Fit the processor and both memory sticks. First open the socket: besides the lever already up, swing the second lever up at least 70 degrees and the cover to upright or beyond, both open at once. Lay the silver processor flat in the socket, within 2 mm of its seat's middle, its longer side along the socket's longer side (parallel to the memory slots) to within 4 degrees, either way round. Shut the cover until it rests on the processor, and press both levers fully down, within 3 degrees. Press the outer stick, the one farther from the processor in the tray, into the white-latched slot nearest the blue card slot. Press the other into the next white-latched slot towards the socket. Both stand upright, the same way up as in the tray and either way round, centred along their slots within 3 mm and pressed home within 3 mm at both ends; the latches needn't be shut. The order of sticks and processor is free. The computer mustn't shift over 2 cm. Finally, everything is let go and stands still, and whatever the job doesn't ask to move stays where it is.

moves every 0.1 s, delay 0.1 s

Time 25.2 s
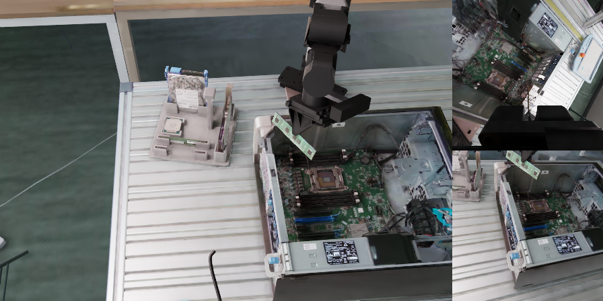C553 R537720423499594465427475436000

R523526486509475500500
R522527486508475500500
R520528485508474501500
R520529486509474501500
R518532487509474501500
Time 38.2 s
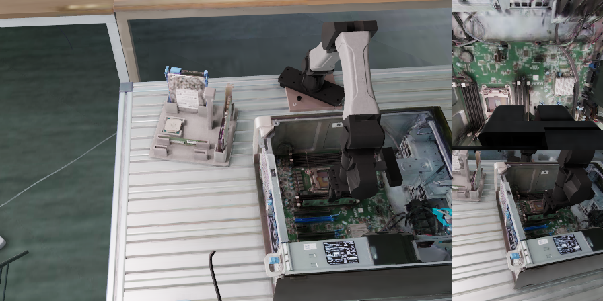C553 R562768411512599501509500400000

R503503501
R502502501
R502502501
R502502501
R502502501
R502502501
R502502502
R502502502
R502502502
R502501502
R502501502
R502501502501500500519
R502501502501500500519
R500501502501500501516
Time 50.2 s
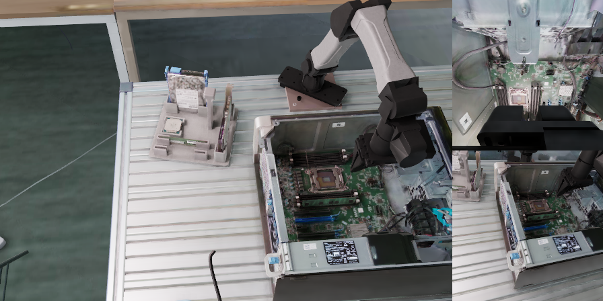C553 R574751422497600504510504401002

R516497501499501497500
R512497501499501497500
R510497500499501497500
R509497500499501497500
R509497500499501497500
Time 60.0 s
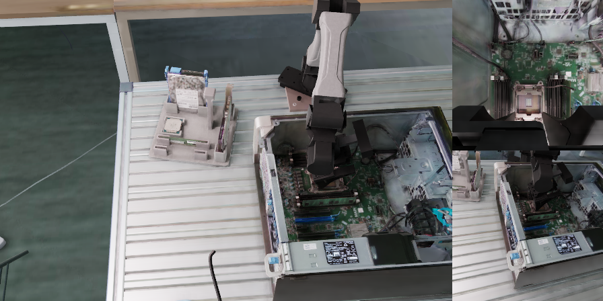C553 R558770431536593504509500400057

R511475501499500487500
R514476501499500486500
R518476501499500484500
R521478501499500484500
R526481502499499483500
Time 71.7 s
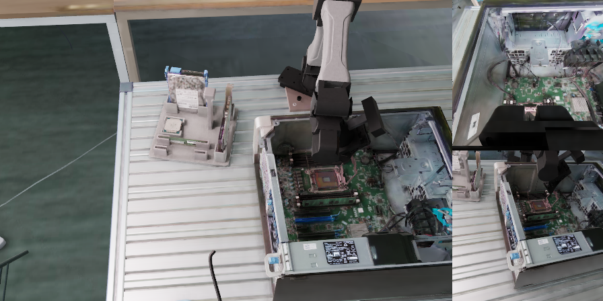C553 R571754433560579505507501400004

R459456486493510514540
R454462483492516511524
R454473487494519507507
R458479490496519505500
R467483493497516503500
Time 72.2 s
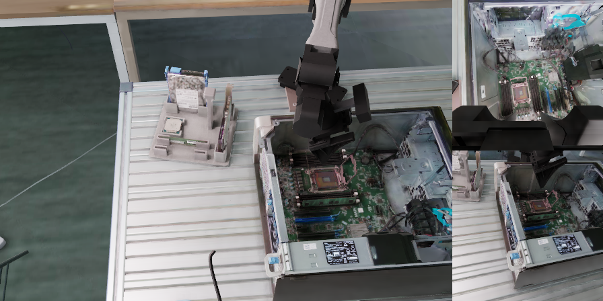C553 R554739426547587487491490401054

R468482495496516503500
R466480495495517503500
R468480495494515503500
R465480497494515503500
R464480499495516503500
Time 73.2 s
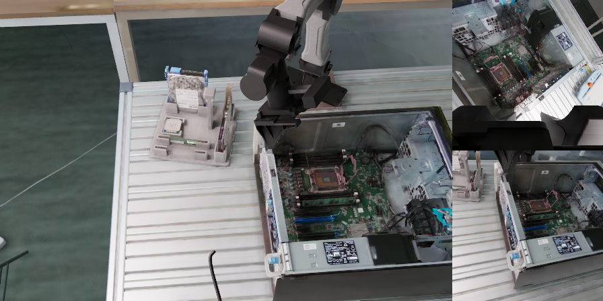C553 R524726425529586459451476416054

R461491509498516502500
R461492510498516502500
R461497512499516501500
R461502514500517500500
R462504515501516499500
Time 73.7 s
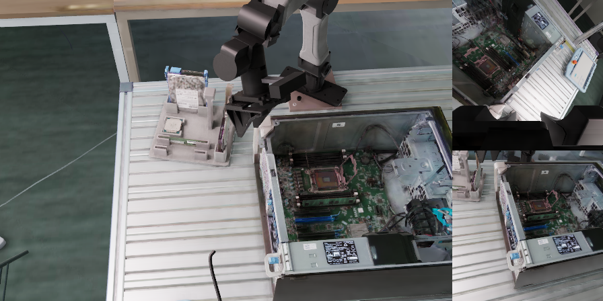C553 R508723429516585450434472430054

R462508517502516498500
R462513518503516497500
R463518517504516497500
R463523518505516496500
R464525519505516495500
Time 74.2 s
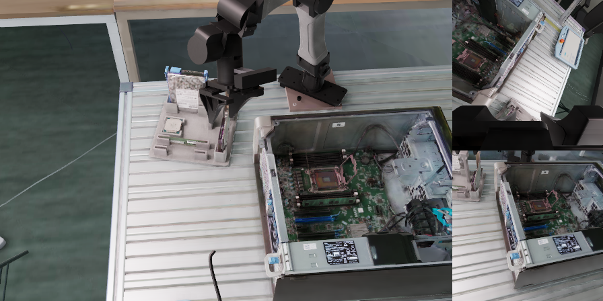C553 R493723437505585448420472447054

R464526521505516494500
R464528521504516494500
R463528521504516495500
R464529521504516494500
R476525514504511495500
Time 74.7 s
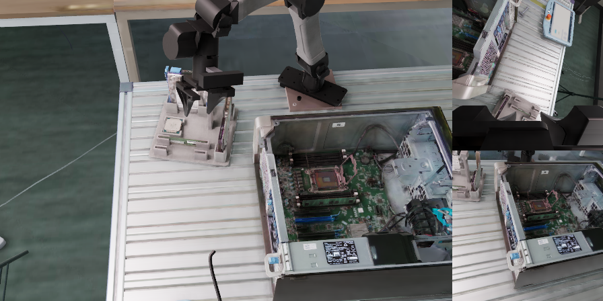C553 R479729447496586450409476466054

R477526514503511495500
R476527517503512494500
R472534523504514492500
R478532518504511493500
R480533518503511493500
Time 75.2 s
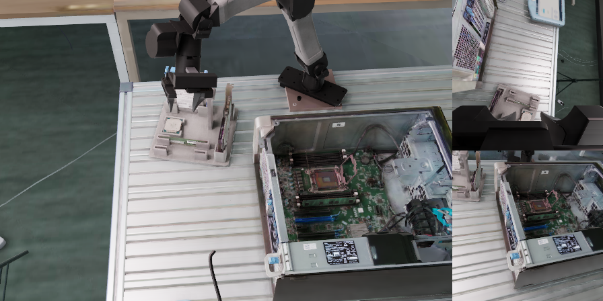C553 R469736455492588453404481482054

R482533520503511493500
R482540525503513490500
R488539521504510490500
R492543521504510489500
R494545522504511489500
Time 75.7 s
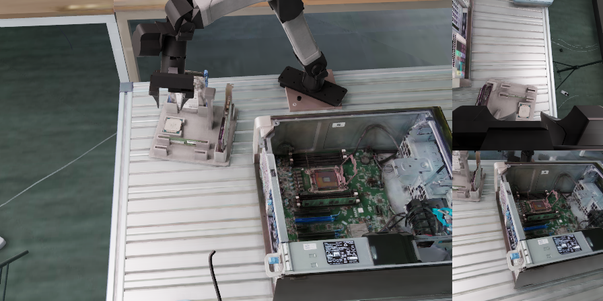C553 R460743463488589455401485496054

R495550526504512487500
R498547524504510487500
R501546518504507489500
R503543512503505491500
R505542510503504491500
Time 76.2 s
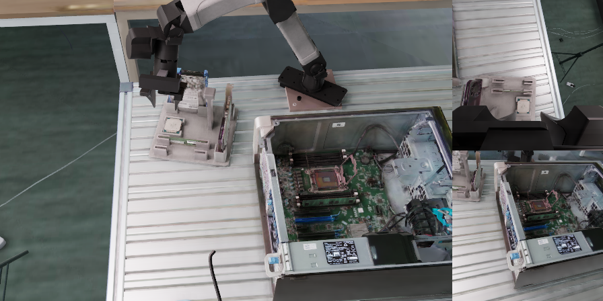C553 R456752471488590458401491509054

R506541510503504490500
R506538510503503491500
R506535507502502492500
R507533505502501493500
R507533503502501493500
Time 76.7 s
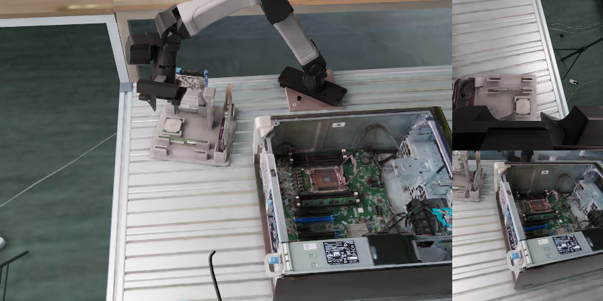C553 R456758473489591459401494512054

R508533503502501493500
R508533503502500493500
R509531503502500492500
R509528503502500492500
R508526503502500493500
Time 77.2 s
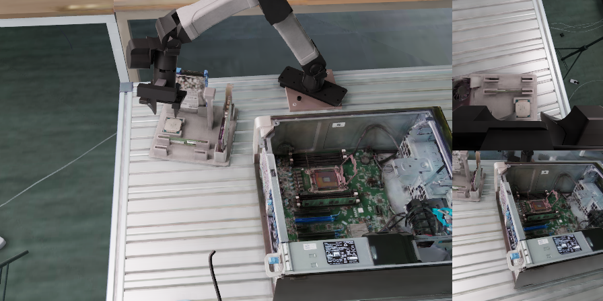C553 R456761473489591459401494513054

R508524503502500493500
R508524503502500493500
R507520503502500494500
R505512502501500497500
R502503501
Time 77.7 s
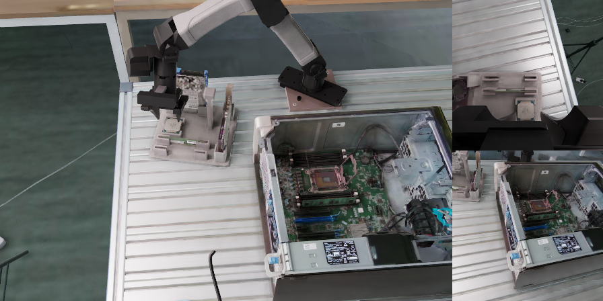C553 R458767474495592461401500513054

hold
R498498500
R498498500
R498498500
R499498500
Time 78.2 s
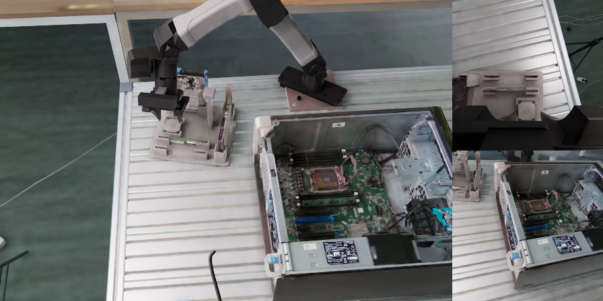C553 R458768474495592461401500513054

R499498500
R499498500
R499498500
hold
R500498500
R502503498
R504506497500499500500
R506506498
R505506498
R503506497
R504507498
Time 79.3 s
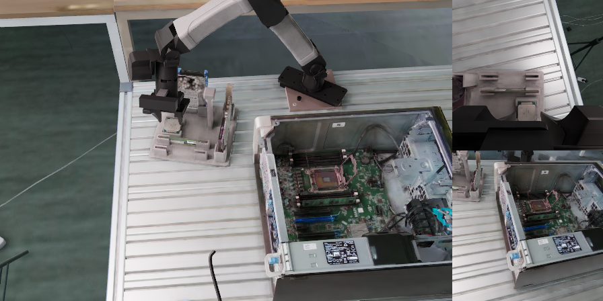C553 R458771474495592461401500513054

R504508498
R504509498
R503508498
R504506498
R504504498
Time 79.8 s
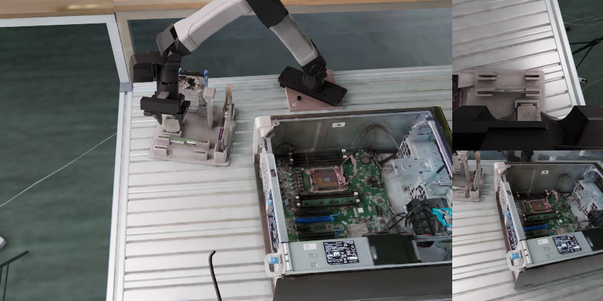C553 R458773474494592461401499513054

R504504498
R503504498
R503504498
R503504498
R503504499
R502503499
R501502499
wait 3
R500503500
R501505500
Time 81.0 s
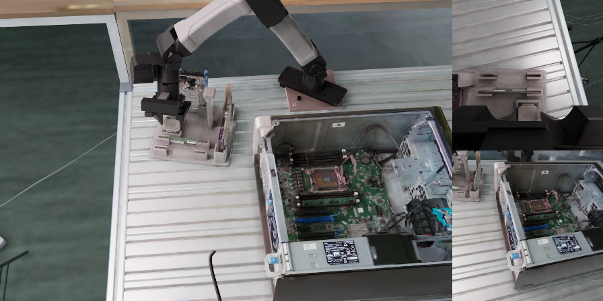C553 R459774474495592461401500513054

R501504500
R502503500
hold
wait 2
R500500500501500499493
R500500499501500499493
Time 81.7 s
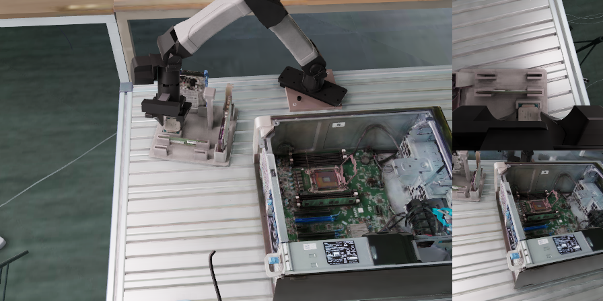C553 R459775474495592461401500513052

R499499499501500500487
R499498499500500500487
R499498499500500500487
R498498499500500500487
R498498499500500500487
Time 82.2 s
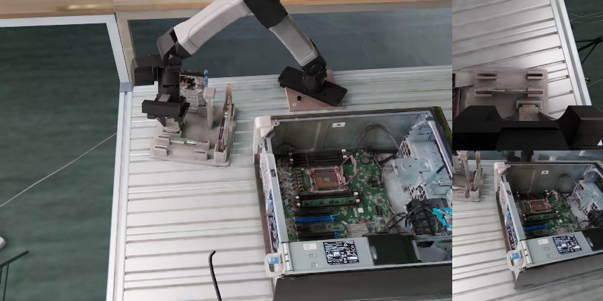C553 R459775474496592462401501513042

R498498499500500501493
R498498499500500501493
R498498499500500501493
R498498499
R498498500
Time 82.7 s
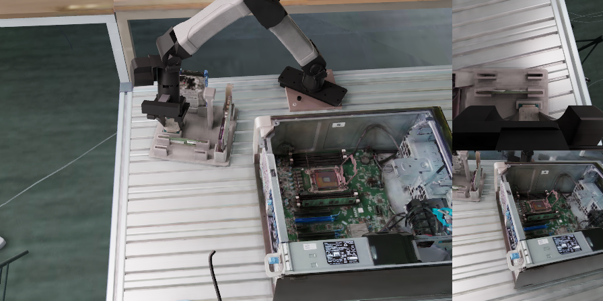C553 R459775474496592462401501513042

R498498500
R498498500
R499498500
R499498500
hold
R497495500
R496491501498500501490
R496490501
R498491501
R500490501
R500489501
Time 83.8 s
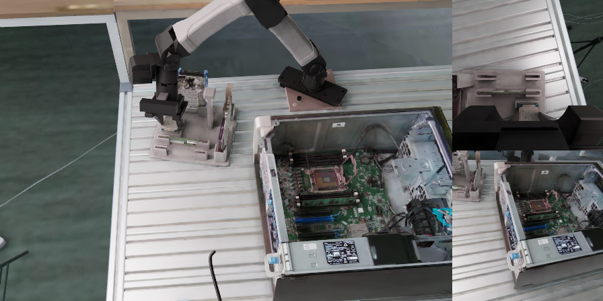C553 R458773474495592462401500513042

R501487501
R501486501
R502484501499500500490
R502481501
R499482500
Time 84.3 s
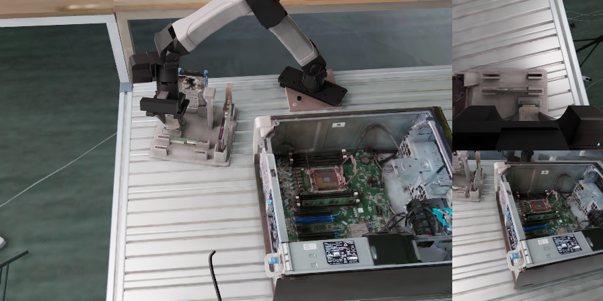C553 R460771474498593463401503513042

R499485501
R499486501
R499486501
R498486501
R498487500
R498488499
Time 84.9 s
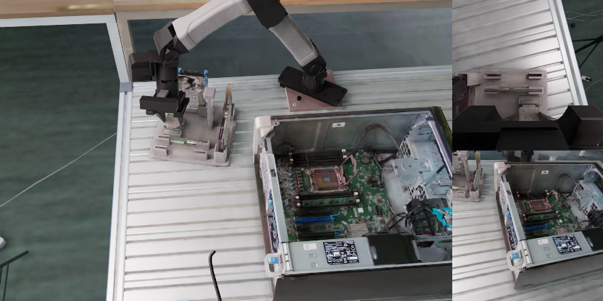C553 R460770474498593463401503513042

R499493499
R500498500
hold
hold
hold
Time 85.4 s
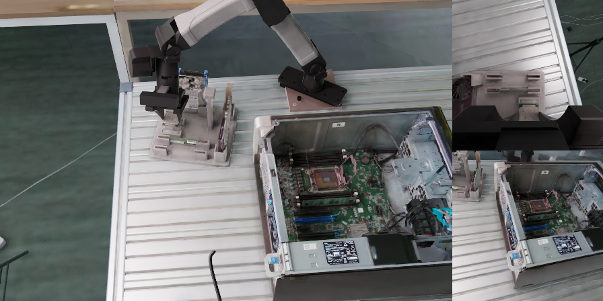C553 R459767474496592461401501513042

R500502501
R500501501
R500502501
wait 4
R504482488500494502490
R507463475500489506490
R509448463499484511490
R510439453497480515490
R518440452497478514490
R523446455497477512490
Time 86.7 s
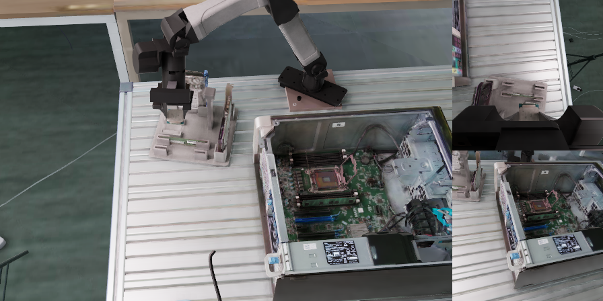C553 R464753464496591459400495498042

R531455458497476510490
R536460458497476510490
R536466463497477508490
R535472467497479507490
R530477472498482506490
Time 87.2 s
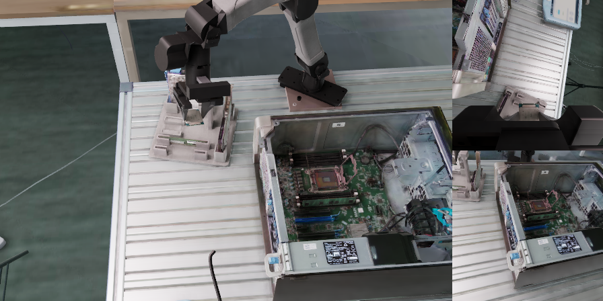C553 R479736449499590455406484469042

R531481473498482505490
R533482472498482504490
R532482473497483504490
R534482473497482505490
R535483474496482505490
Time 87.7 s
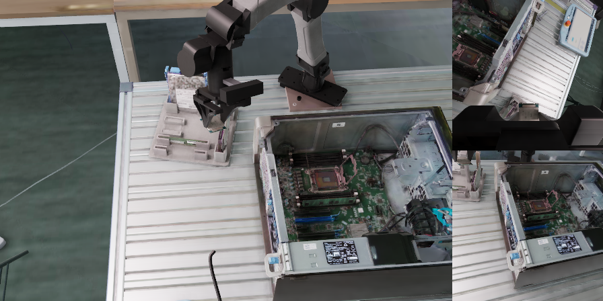C553 R492730439506589455417480449042

R534484476497483504490
R536487477497482503490
R538490477498482503490
R536490478497483503490
R539492481498482503490
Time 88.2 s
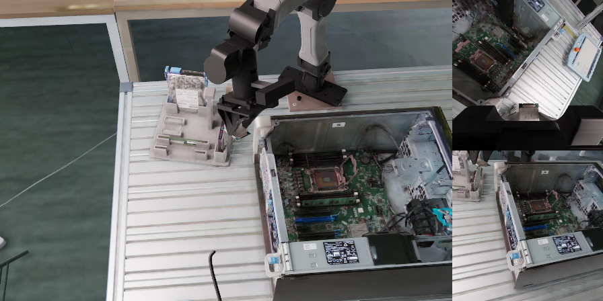C553 R506726431514588455431476432042

R541494483499481502490
R539497486499483502490
R540501487500482501490
R542505490501481501490
R540509493503483500490
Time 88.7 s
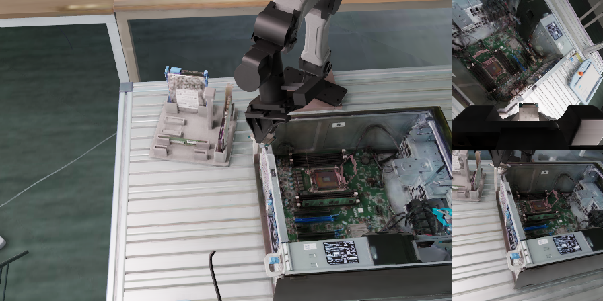C553 R521723424521588457448473419042

R541516497505482499490
R542520499506482499490
R537520501506484499490
R538522503506483498490
R538526505507483498490
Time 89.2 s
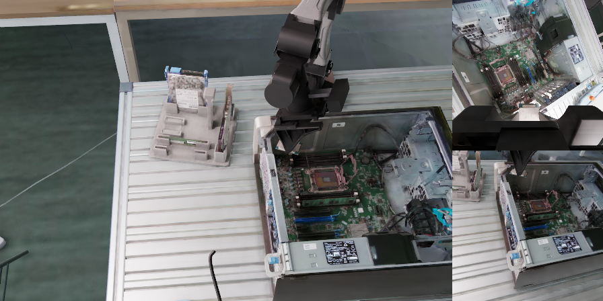C553 R536728423530589467468477408042

R535526506507484498490
R535528507508483498490
R535531508509483498490
R532532508509484498490
R532536511510484498490
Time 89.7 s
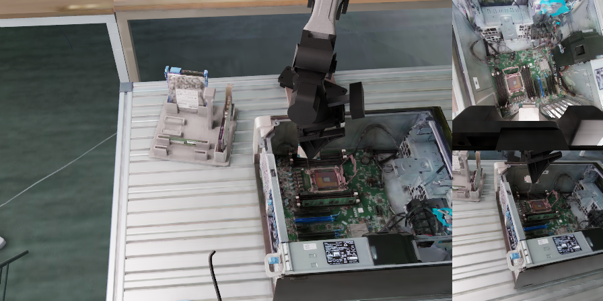C553 R548735425537591480487484402042

R532541513511484497490
R531542513512485497490
R527547511510486498490
R522548509509488498490
R516541510508492498490
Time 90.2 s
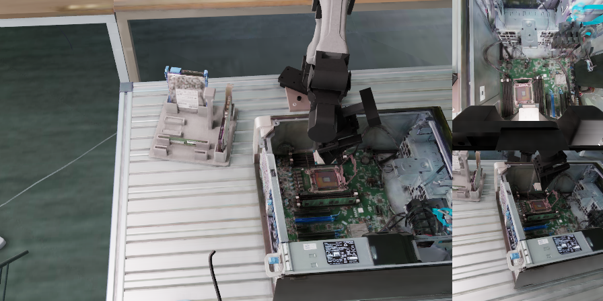C553 R559746429541591495504492400042

R510536507507495499490
R507534505505497499490
R506529505505497499490
R507530507506497499490
R507529506505498499490
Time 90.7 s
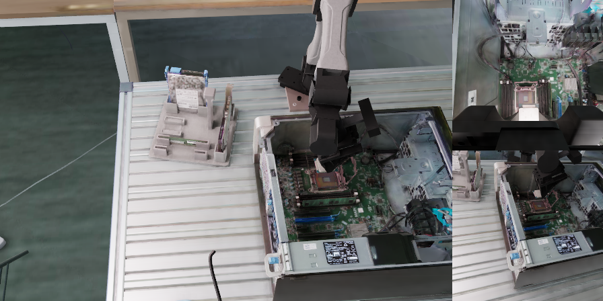C553 R561754429542591498508494400042

R507529506505498499490
R507525508506498499490
R507524507506498499490
R507523506505498499490
R507525506506498499490
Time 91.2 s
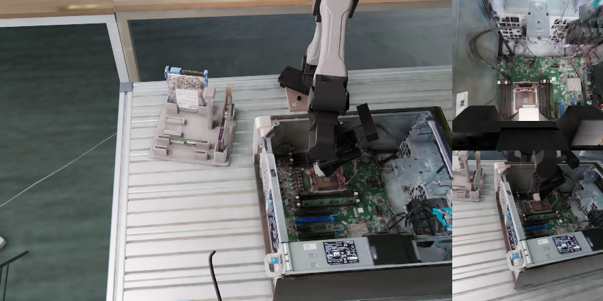C553 R561759429542591498508494401042

R507525507506498499490
R507526507505498499490
R507523508505498500490
R507520508506498499490
R507517508506498499490
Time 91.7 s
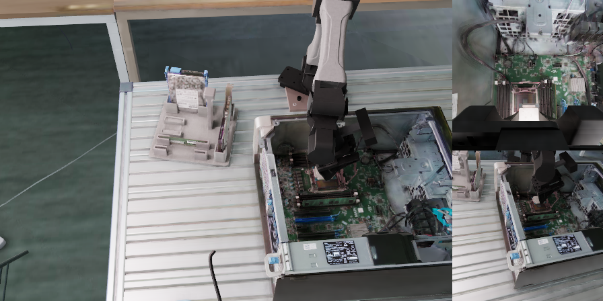C553 R561762429542591498508494401041

R506516507505498500490
R506515507505499500490
R506515507505499500490
R504513506505499500490
R502509504503500500490
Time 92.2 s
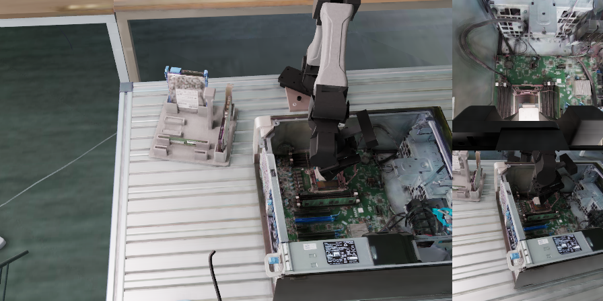C553 R562765430543590501510497401041

R500504502
hold
hold
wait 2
R502502500
R503504500499501500490
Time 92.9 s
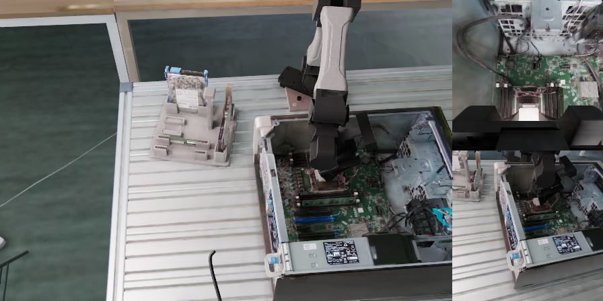C553 R562766431543590503510499400041

R504505501
R503505502
R502505500500502500490
R502505500
R501503501
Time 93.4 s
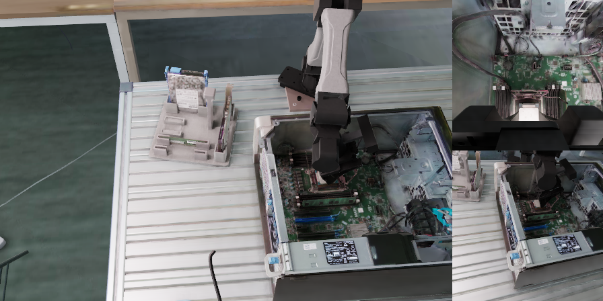C553 R564769431542591502509497400041

R501501502
hold
hold
hold
R501502500
R501503500501501500490
